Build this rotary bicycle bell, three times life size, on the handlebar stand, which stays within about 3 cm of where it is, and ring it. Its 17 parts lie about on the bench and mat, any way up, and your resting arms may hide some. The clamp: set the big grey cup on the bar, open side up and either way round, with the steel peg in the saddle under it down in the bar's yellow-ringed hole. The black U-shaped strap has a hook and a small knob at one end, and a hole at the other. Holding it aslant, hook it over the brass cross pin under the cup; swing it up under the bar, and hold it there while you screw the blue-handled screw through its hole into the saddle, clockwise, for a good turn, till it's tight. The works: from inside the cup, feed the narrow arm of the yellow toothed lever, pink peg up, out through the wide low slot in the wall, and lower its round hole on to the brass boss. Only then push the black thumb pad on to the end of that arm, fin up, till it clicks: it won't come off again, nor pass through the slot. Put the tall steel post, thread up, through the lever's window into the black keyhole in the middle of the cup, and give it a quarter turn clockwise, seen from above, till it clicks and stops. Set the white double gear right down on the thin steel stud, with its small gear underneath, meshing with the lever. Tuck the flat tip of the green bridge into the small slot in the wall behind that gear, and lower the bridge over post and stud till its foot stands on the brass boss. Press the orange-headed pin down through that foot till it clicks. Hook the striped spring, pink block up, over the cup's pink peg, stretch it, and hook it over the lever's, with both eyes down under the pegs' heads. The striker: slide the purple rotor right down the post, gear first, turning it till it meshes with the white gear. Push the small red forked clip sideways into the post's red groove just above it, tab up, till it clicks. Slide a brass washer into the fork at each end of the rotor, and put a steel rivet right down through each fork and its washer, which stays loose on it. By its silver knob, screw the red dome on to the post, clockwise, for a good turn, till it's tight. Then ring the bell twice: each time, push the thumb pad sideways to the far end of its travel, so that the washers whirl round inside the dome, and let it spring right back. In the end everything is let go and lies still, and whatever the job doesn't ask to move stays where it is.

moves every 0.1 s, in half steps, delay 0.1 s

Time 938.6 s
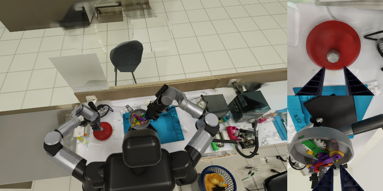C560 R496773357453587486529500404014e584722330 L406810355500600500488500599038e378715299

R501508498
R501508498497500501490
R504506498
R504506498
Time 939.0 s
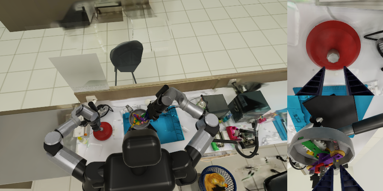C560 R495773357452586485528499404014e584722330 L406810355500600500488500599038e378715299

R504506498
R504506498
R504506498
R504506498
R504506498
R502506497
R501506498
R503506499
R504506498
R502506497
R502506497
R504508498
R504512498
R504512498
R502514497
R504518498
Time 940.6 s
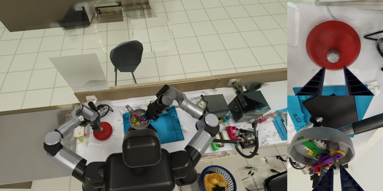C560 R495773357451586485528499404014e584722330 L406810355500600500488500599038e378715299

R504518498
R505516496
R505516496
R505516496
R505516496
R505516496
R505516496
R505516496
R505516496
R505516496
R505516496
R505516496
R505516496
R505516496
R504508498
R503500499
R500492500500500500490
